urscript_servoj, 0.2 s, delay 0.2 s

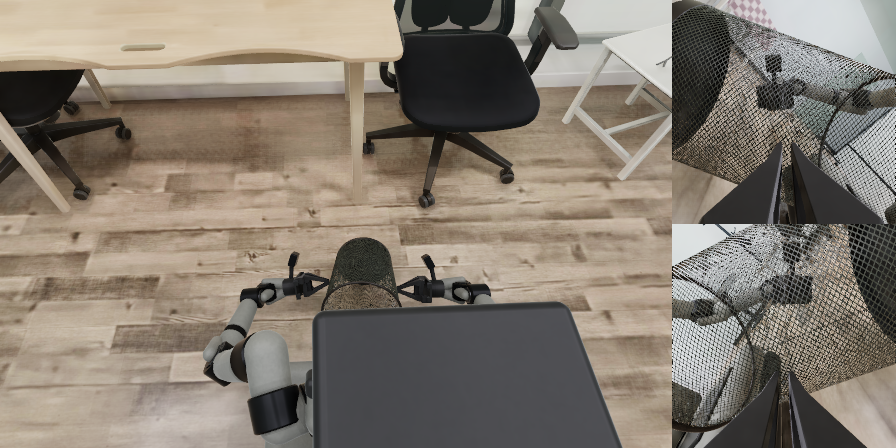R joints -13 52 -30 -79 58 19 -85, 391 -172 212, 3 100 -1, 63 -2 -78, 7. L joints -13 32 -28 -71 53 20 -86, 425 61 218, 0 -98 19, -65 15 74, 7. Camera -141 46 1394, 56 -2 -83, -4 -100 -1
servoj([-0.2289, 0.9146, -0.5301, -1.3705, 1.0189, 0.3356, -1.4821]) # right
rq_move(234) # right
servoj([-0.2262, 0.5634, -0.4802, -1.2416, 0.9242, 0.3470, -1.4927]) # left
rq_move(235) # left

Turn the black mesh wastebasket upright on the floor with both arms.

servoj([-0.2504, 0.7940, -0.5622, -1.3168, 1.2247, 0.6815, -1.3463]) # right
rq_move(232) # right
servoj([-0.2123, 0.6352, -0.4837, -1.2503, 1.1888, 0.6809, -1.3296]) # left
